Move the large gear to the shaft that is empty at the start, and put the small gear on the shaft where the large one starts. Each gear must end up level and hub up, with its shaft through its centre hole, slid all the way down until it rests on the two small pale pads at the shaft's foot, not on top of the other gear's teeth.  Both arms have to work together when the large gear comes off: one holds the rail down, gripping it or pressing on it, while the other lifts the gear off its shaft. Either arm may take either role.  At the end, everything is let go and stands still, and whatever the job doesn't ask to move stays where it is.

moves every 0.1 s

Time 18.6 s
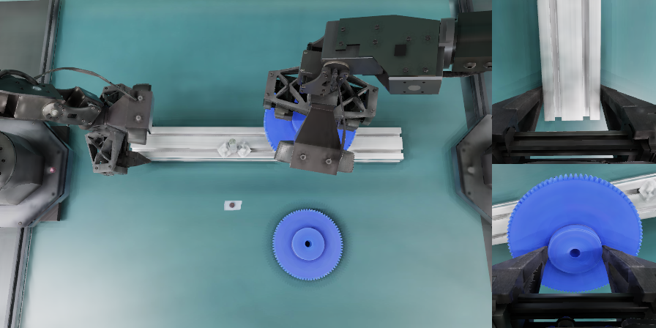C576 R519644304499600501402499518059 L446667302539592498498499400060

R497492501
R497492501
R497492501
R497491501
R498492500
R498491500
R497492501
R497492501
R497492500
R497492501
R497492500
R498492501
R497492500
R497492501
R497492500
R497492500
R497492501
R498492501
R497492500
R498494501
R499494501
R499495500
R491488498
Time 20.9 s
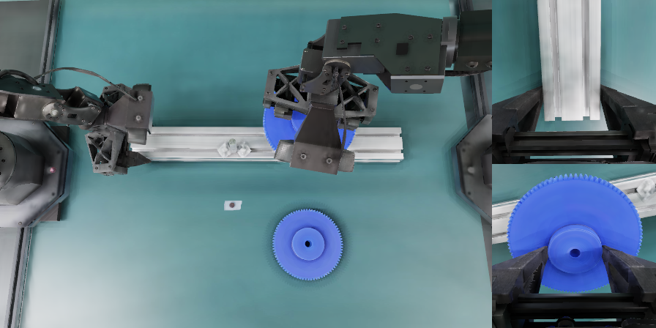C576 R519643305498600501402498518059 L446667302539592498498499400060

R483481497
R477484495500492500490
R477493493500484498490
R477499493500480498490
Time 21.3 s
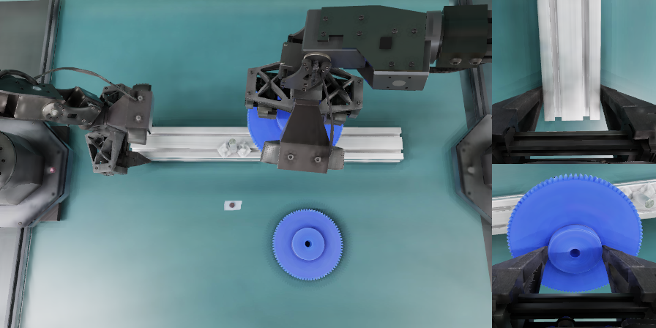C576 R512638303498600501400498507059 L446667302539592498498499400060

R477499493499480498490
R476500494500480498490
R475501494500481499490
R471502491501488507490
